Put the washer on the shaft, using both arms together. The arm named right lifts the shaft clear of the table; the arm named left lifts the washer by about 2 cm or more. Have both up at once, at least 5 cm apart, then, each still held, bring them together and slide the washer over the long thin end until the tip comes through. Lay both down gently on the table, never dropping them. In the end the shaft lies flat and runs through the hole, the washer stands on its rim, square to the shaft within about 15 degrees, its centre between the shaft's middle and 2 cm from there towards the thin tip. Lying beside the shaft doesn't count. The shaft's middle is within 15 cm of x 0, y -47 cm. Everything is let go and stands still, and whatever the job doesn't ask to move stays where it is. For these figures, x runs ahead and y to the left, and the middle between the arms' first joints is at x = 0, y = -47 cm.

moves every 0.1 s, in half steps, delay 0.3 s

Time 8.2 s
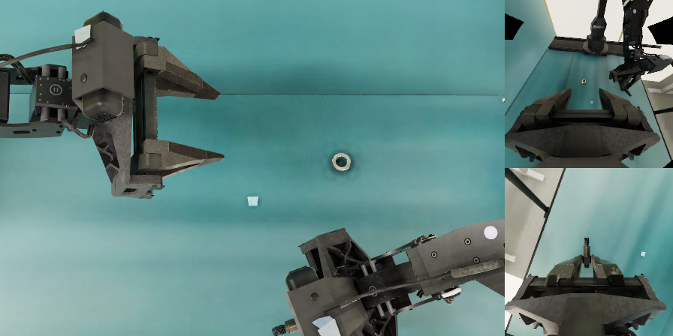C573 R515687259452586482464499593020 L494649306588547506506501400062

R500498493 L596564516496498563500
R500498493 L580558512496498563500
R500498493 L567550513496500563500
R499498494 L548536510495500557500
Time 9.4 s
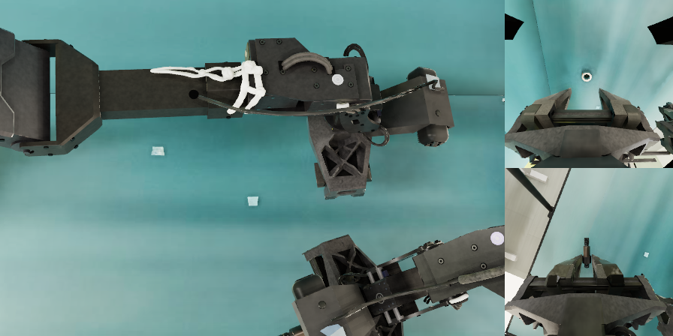C573 R516687257451585481463499593020 L525692312503600499507499400062

L510452501502500492500
L512450500502500492500
L510454501501500490500
L507464500500500493500
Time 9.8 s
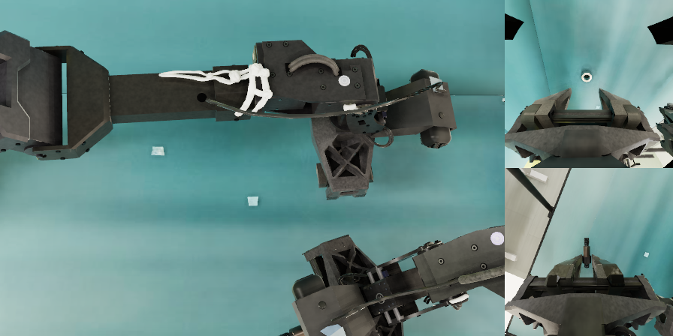C573 R516687257451585481463499593020 L525692312501600499507499400062

L504474500
L500490500
L502494499
L501494502
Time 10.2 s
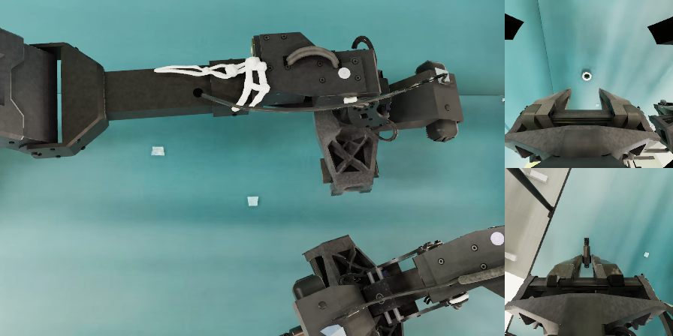C573 R516687257451585481463499593020 L526687312504600500507500400062

L501496502
hold
hold
hold
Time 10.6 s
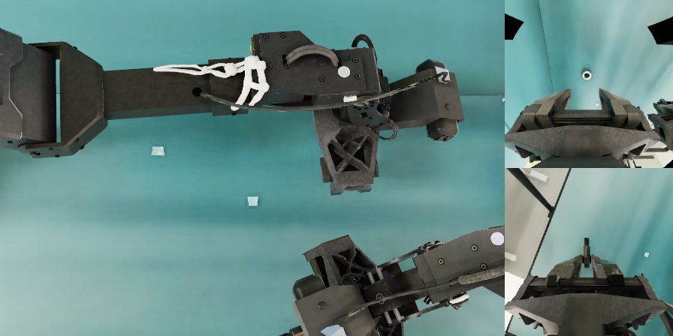C573 R516687257451585481463499593020 L526687312504600500507500400062

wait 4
L511522498501500497490
L519538496501500495490
L520550495500502493494
L516558495502502496500
L509560492502502499500
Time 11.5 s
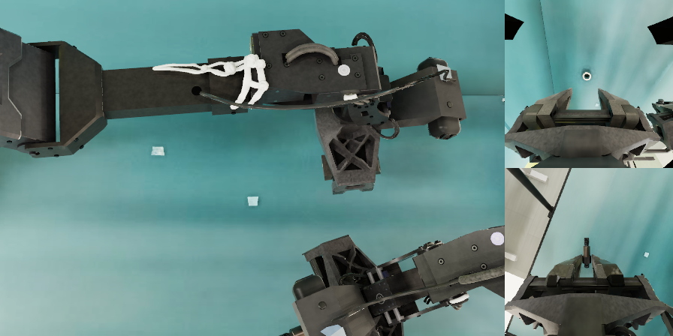C573 R516687257451585481463499593020 L527686312506600500507499400056

L499556494
L496552493501502506489
L490554492500500507489
L492552491500500507494
